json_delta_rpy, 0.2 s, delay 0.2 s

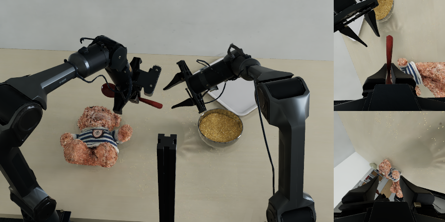R 373 -9 139, -4 80 -60, -72 -44 -54, 53. L 306 91 199, 27 -18 -95, -92 25 -31, 9. Camera -410 -42 952, 66 4 -75, 6 -100 0

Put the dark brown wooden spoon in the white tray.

{"right": {"position": {"x": 4.8, "y": -17.0, "z": 2.5}, "rotation": {"roll": -1.6, "pitch": 5.3, "yaw": -7.0}, "grip": 0.45}, "left": {"position": {"x": 19.9, "y": -25.0, "z": -20.4}, "rotation": {"roll": -2.3, "pitch": 1.4, "yaw": 5.1}, "grip": 0.05}}
